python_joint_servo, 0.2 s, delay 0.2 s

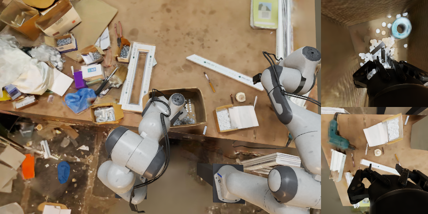R joints -9 -3 -1 -117 -1 115 -6, 529 -404 310, 0 0 -100, 8 100 0, 87. L joints -31 17 0 -141 3 156 58, 405 73 22, -1 5 -100, 100 -5 -1, 35. Camera 174 135 1285, 20 1 -98, 4 -100 0
right.servo_j([-0.157, -0.048, -0.021, -2.050, -0.015, 2.005, -0.112])
right.gripper.move(0.087)
left.servo_j([-0.548, 0.304, 0.007, -2.463, 0.058, 2.726, 1.005])
left.gripper.move(0.035)

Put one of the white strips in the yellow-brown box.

right.gripper.move(0.088)
left.servo_j([-0.550, 0.323, 0.013, -2.462, 0.077, 2.751, 1.016])
left.gripper.move(0.032)
